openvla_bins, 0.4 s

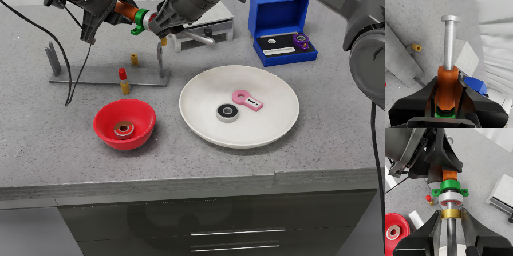R -51 -187 636, -56 20 80, 57 -60 55, 29. L -122 -218 678, 43 7 90, 39 -91 -11, 24. Camera 480, -2 -69 -72

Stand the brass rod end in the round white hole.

164 147 110 128 128 128 0 129 127 126 128 128 128 0
